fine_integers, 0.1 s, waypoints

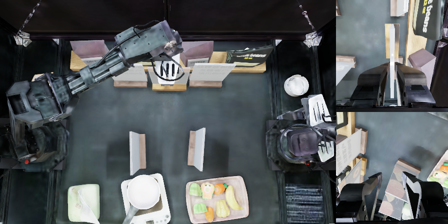R 54 -305 283, 14 40 -91, -93 -27 -27, 31. L 228 -5 209, 0 -1 -100, 100 -1 0, 6. Camera 3 -1 865, 14 0 -99, 1 -100 0
5426,-30479,28288,-22126,15779,1595,3107,22767,-519,20927,22273,22040,-91,609

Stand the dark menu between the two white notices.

5467,-30505,28243,-22163,15827,1508,3189,24773,-449,18524,22267,22201,13,0
